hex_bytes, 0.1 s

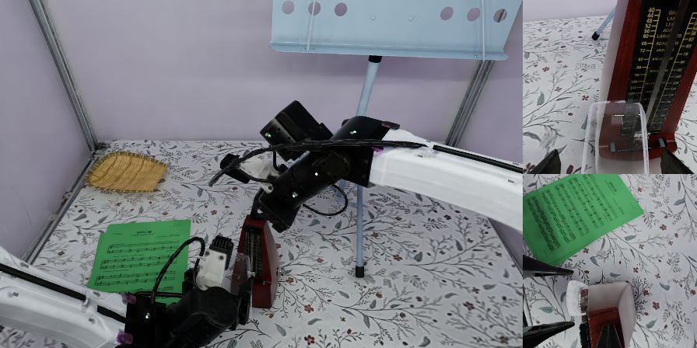R -11 459 425, -55 80 23, 39 1 92, 0. L -61 571 369, 33 39 86, 94 -3 -35, 74. Camera 671, 0 65 76, 100 1 0

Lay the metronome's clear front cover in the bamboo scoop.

800800800800800800FFF80480681F7F28047FB36E
